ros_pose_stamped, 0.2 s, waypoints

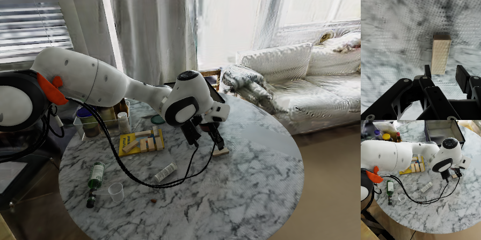R 799 -322 58, 30 -22 -93, 59 81 0, 40. Camera 230 -571 602, 65 51 -57, 60 -80 -2
pose: {position: {x: 0.7987, y: -0.3217, z: 0.0577}, orientation: {x: 0.304, y: 0.934, z: -0.059, w: 0.177}}
gripper: {position: 0.0396}

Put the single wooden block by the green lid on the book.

pose: {position: {x: 0.8041, y: -0.3263, z: 0.0398}, orientation: {x: 0.300, y: 0.935, z: -0.061, w: 0.180}}
gripper: {position: 0.0397}
